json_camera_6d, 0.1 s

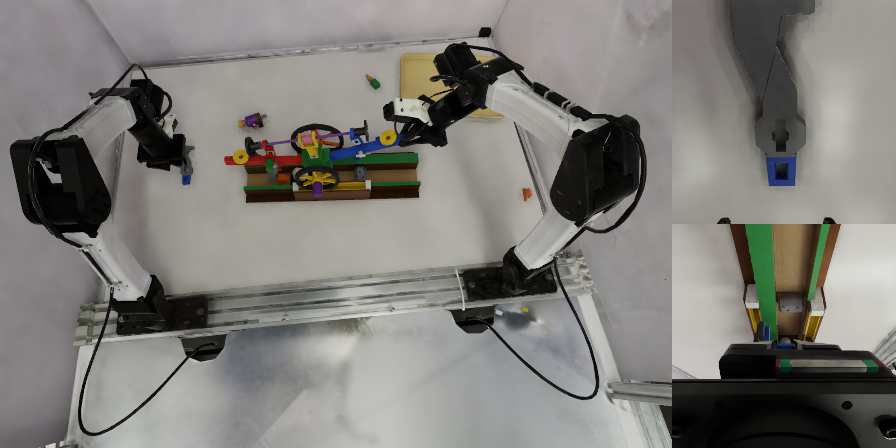R 153 -190 843, -60 31 73, 3 93 -37, 14. L -400 -147 940, 2 35 94, 100 -9 1, 39. Camera 885, -2 -36 -93
{"right": {"position": [0.153, -0.190, 0.843], "rotation": [0.797, 0.198, 0.571, 0.034, 0.929, -0.369], "gripper": 0.014}, "left": {"position": [-0.400, -0.147, 0.940], "rotation": [-0.087, -0.934, 0.346, 0.996, -0.089, 0.009], "gripper": 0.039}}

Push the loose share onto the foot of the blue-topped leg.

{"right": {"position": [0.154, -0.190, 0.841], "rotation": [0.784, 0.199, 0.588, 0.034, 0.932, -0.361], "gripper": 0.036}, "left": {"position": [-0.404, -0.142, 0.951], "rotation": [-0.084, -0.934, 0.348, 0.996, -0.086, 0.010], "gripper": 0.034}}
